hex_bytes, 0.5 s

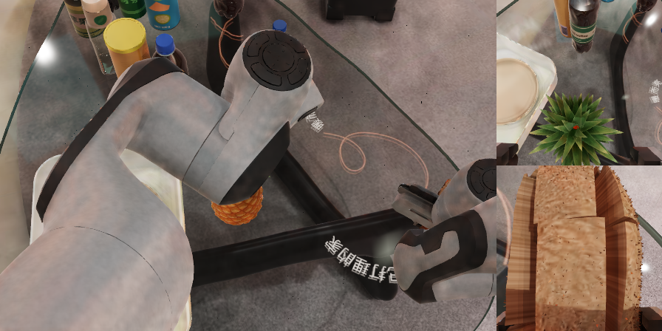R 339 978 369, 7 99 11, 85 0 -53, 77. L -11 739 416, -14 97 22, 85 0 53, 76. Camera 1001, 0 89 46, 100 0 0

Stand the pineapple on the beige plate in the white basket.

80080080080080080000D7DA803A45800800800017
